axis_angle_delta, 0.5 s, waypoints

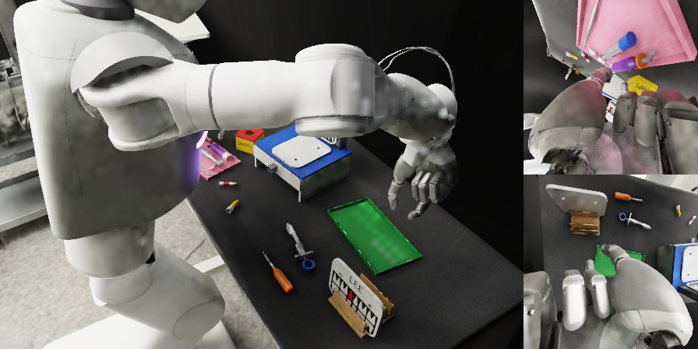R 453 -396 203, -64 -11 -76, -63 63 45, 31, tips -50 -74 197, -48 -114 197, -30 -74 98, -9 -79 96, 11 -86 85. L 311 252 54, 13 -56 -82, 99 11 8, 31, tips -50 75 196, -51 117 198, -25 80 101, -5 81 94, 14 86 83. Camera -126 -782 819, 40 66 -63, 86 -52 0

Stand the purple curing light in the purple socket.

right position: 0.0 0.0 0.0; rotation: -0.69 0.39 0.61 0.1; gripper: 3.1
left position: 0.7 -0.1 -1.1; rotation: -0.06 0.21 0.98 0.1; gripper: 3.0
